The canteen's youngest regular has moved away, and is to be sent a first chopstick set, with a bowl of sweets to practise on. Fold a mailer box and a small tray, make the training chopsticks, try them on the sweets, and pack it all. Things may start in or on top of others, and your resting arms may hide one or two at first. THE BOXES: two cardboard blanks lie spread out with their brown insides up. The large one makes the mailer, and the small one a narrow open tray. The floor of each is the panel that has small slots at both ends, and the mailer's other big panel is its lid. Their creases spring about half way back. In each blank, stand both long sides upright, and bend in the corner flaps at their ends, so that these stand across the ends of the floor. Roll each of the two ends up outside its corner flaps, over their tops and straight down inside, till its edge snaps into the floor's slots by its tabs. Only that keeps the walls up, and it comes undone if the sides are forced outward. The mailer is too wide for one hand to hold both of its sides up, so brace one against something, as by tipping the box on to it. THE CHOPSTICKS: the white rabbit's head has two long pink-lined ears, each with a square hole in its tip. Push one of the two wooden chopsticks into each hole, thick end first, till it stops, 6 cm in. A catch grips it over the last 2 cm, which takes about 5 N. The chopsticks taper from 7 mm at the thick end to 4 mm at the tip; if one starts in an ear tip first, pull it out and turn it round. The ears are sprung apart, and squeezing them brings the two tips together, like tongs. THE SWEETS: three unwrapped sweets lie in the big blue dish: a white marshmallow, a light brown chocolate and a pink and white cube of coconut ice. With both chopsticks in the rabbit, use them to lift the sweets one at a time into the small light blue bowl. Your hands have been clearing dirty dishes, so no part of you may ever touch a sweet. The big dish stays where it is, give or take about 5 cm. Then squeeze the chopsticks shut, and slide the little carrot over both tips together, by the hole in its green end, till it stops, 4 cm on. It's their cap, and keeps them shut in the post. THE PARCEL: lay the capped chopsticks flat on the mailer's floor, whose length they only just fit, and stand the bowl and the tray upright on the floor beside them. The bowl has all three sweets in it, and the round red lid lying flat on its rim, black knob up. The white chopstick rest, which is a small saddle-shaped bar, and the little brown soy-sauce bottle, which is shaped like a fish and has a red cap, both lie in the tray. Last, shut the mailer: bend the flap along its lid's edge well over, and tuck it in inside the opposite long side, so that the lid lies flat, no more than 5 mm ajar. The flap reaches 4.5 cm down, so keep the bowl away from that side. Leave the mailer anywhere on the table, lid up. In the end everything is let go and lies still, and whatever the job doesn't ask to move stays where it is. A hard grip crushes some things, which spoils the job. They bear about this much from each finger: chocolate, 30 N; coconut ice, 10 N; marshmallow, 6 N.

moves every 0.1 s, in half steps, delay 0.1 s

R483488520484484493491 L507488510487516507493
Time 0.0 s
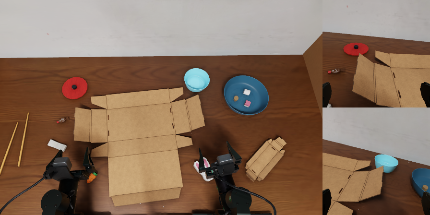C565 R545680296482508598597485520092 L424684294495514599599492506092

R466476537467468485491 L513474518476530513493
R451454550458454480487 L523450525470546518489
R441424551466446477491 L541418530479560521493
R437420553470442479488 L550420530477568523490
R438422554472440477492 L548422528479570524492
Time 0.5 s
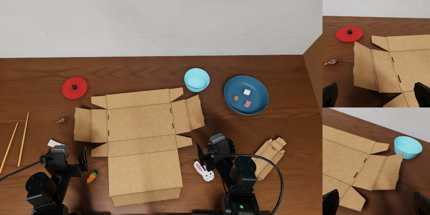C565 R539680304465542584589488543073 L424684298508539592600496493077

R439422555473440479487 L543420531482568524489
R438420557474438480491 L537416534487566524493
R438422560476438482487 L530416535487564524490
R439420564479438482491 L526418537487564524492
R458440548494456489500 L524420538490564524489
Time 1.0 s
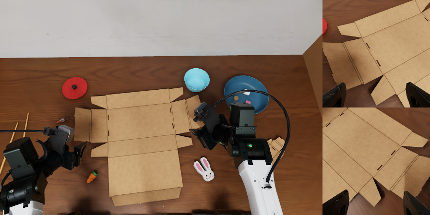C565 R529672313448573544567502574052 L430676301535566567591494458059

R473458533510474496500 L523424540490562524492
R486472511511486500500 L518440532504546518500
R487474507510492501500 L509458528514530511500
R487476507508494503500 L506472514514516506500
R487476507506494503500 L506474511511512503500
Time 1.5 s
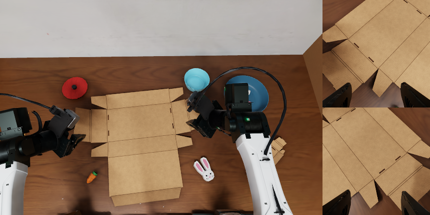C565 R526668317446577536556501583050 L433669305544576547577496436050

R490478507506494503500 L506476511510508501500
R490476507507496504500 L506476511510508501500
R489478509507496504500 L506476511508506500500
R489480509504496504500 L506476511508506500500
R490480507504496504500 L506476511508506500500
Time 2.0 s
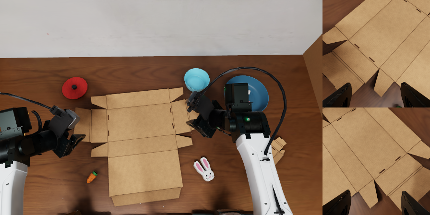C565 R526668317446577535556501583050 L433668305544576547575497434050

R490478507504496504500 L506476511508506500500
R489478509506496503500 L506476511508506500500
R489478509507496504500 L506476511508506500500
R489480509507496504500 L506476511508506500500
R489480509504496504500 L506482508507504499500
R489480509504496504500 L506490506
R489480509507496504500 L504494504
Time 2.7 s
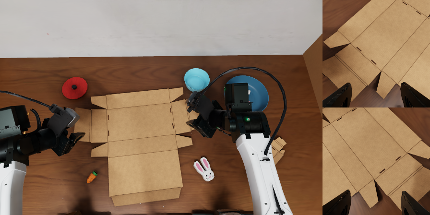C565 R526668317446577535556501583050 L433666306544575549574500433050

R489480509507496504500 L503494503
R489480509504496504500 L503494503
R489480509504496504500 L503494503
R489480509507496504500 L503494503
R489480509507496504500 L503496503
R489480509504496504500 L503496503
R490480507504496504500
R489480509507496504500
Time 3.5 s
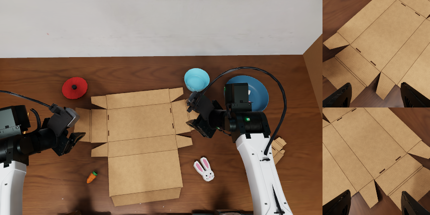C565 R526668317446577535556501583050 L433666306545575549574499433050

R489480509507496504500
R484470513509494506500
R479460516511492508500
R479460516511494508500
R482468513509494506500
R486474511506496506500
R489476511507496504500
R492484509504496504500
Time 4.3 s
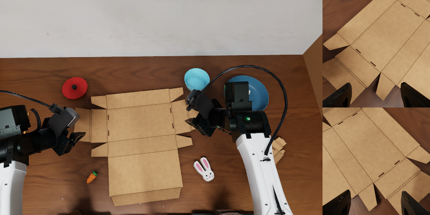C565 R524665318445575536555499584050 L434666307545574549574499433050

R494490506503498503500
R496494504501498501500
R499498501500500500500
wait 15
R499496501
hold
hold
hold
hold
R492540506494520497490 L510540507493480501490
R483580509489540494490 L520580514486462503490
R479622499476560493485 L523626500472442503485
R489634492469572492489 L513642493463426503489
R494628494470578490485 L504642496463418506485
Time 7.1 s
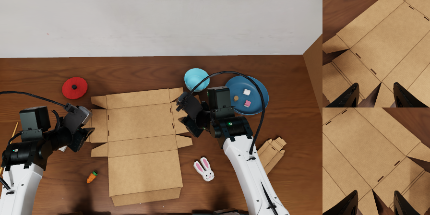C565 R518677321452577542565499576033 L440676312539575553580500441033

R500628497473582490490 L496642499465414507490
R503636500473584487485 L492646500465412510485
R507648499470586487489 L487654499463412511489
R508646500473586485485 L486650497466412511485
R508640500476586485490 L484644496470412513490
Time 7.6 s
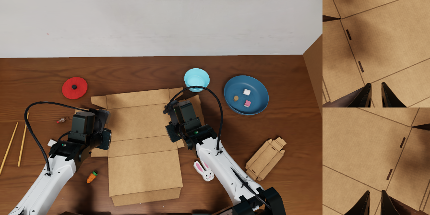C565 R511702322476586544590504543005 L448701315517586549597494478005

R517594497486564489500 L476600490480434514500
R523544500496544493500 L466554486490454513500
R523504508504526499500 L463516489500472511500
R516500504504516499500 L467512490500482511500
R511500503504510499500 L472512489499488510500
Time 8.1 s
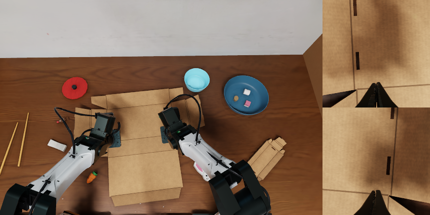C565 R511716321493592540599501515000 L449715316501591542600495507000

R511500503504508499500 L474512486499490510500
R510502501503506497500 L474512486499492510500
R511502500 L474512486499494510500
R510502501 L476514485499494510500
R508502500 L476514485497494508500
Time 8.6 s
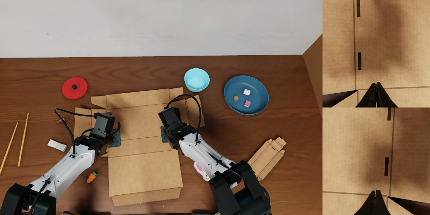C565 R511716322494591540599501514000 L449715316500590543599495509000

R508502500 L476514485496494510500
R508502500 L476514485496494510500
R508502500 L477514483496494510500
R508502500 L476514485496494510500
R508502500 L476514485496494510500
R507502499 L476514485496494510500
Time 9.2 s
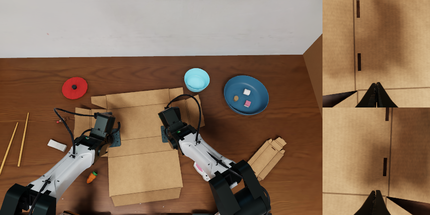C565 R512716322495591541599500513000 L449715316501590543599495509000

R506504497 L477514483496494510500
R504504496 L477514483496494510500
R504504496 L479514485496496510500
R504504496 L480514483497496508500
R504504496 L480514483496496507500
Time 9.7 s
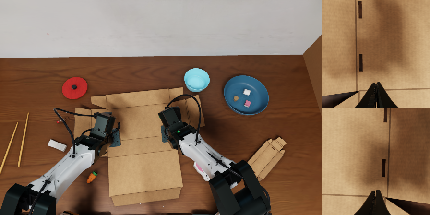C565 R512716322495591541599500512000 L448714316499590543599496510000

R504504496 L480514483496496507500
R504504496 L483514483496496507500
R504504496 L483514483496496507500
R503504494 L483514483496496507500
R503502497 L483514483496496507500
R503502497 L483514483496496507500
L482514485496496507500
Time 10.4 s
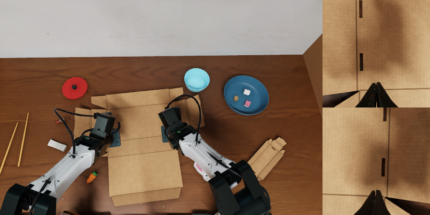C565 R512716322496591541599499512000 L448715316499590543599496510000

L484510487497498506500
L483510486497498508500
L480512483496496510500
L479512482496496510500
L482510485497496508500
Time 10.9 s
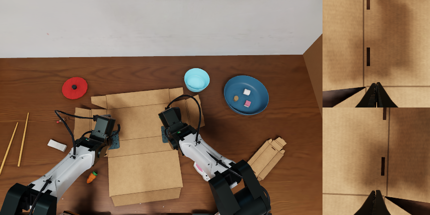C565 R512716322496591541599499512000 L446717314495591541599500511000

L486506489497498506500
L489504492
L493502493
L493502493
L497500497500500500500
L500496500
L504494504501502499500
L509490508501502496500
L509490508
L509490508
L509490508
L509490508
L509490508
L509490508
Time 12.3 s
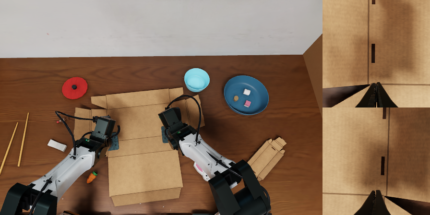C565 R512717322496591541599499512000 L445717313494591540599502512000

L506492508
L503494506
L503496503
L503496503
L501496501
L500496503
L500496503
L500496503
L500496503
L500496503
L500496503
L500496503
L500496503
L500496503
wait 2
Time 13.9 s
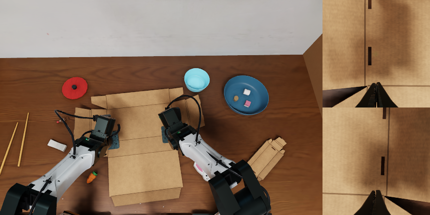C565 R512717322496591541599499512000 L446716314495591541599500512000

R500506500 L500506500
R500512500 L500512500
R501520499 L500520500
R500524497 L499528499
R501530496 L497536492
R503534494 L494542486
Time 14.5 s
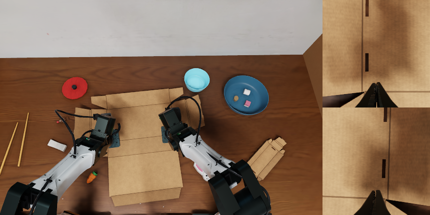C565 R512717322495590543599500512000 L447716316496590544599499512000

R504540493494500497500 L493546482494500503500
R504546493492500497500 L491550477492500503500
R506550491490500496500 L491550475492500503500
R504550490490500496500 L493548476492500503500
R503544489492500497500 L493542476492500503500
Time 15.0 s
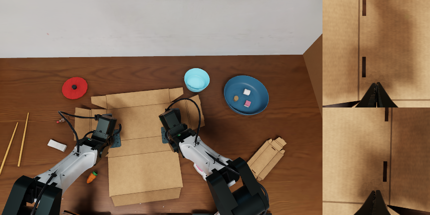C565 R512720323494589545599501512000 L447720317496589545599498511000

R503542489492500497500 L491542477492500503500
R504544490490500496500 L491544477492500503500
R504542490490500496500 L491542475492500503500
R504538490490500496500 L491538475492500503500
R503532492492500497500 L493530476493500501500
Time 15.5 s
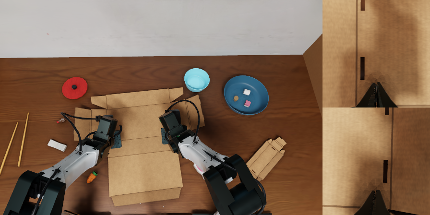C565 R512723323494589544599501512000 L447723317496590544599498511000

R503530492492500497500 L491528477494500503500
R501530490492498497500 L491528475492500503500
R501530490492498497500 L490528476492500503500
R501530490492498497500 L493528476492500503500
R501530490492500497500 L491528477492500503500
R503530489492498497500 L490528476492500503500
R504528490492500497500 L491528475492500503500
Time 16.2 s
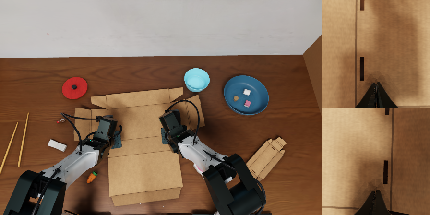C565 R512723323494589544599501512000 L447723317496589545599498511000

R503528489492500497500 L490528476492500503500
R503528489492498497500 L490528476492500503500
R503528489492498497500 L493528476492500503500
R503528489492498497500 L491528475492500503500
R503528489492498497500 L490528476492500503500
R503528489492498497500 L491528475492500503500
R503528489492498497500 L490528476492500503500
R503526489492498497500 L490528476492500503500
R503526489492498497500 L490528476492500503500
R501526487492498497500 L491528475492500503500
R503526489492498497500 L490528476492500503500
R501526479492498497500 L484528470492500503500
R498526467492498497500 L477528463492500503500
R498528459490500496500 L477528463492500503500
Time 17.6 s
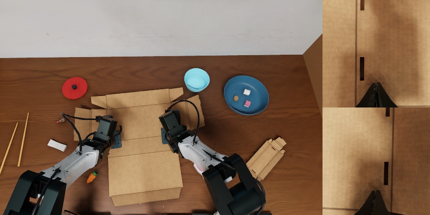C565 R512723323494589545599501512000 L447723317497589545599498511000

R497528452490500496500 L477528463490500504500
R500526455489500497500 L482528465489500506500
R497526449487498499500 L482528465489500506500
R496526445486498500500 L482528465489500506500
R494526443486496500500 L482528465489500506500
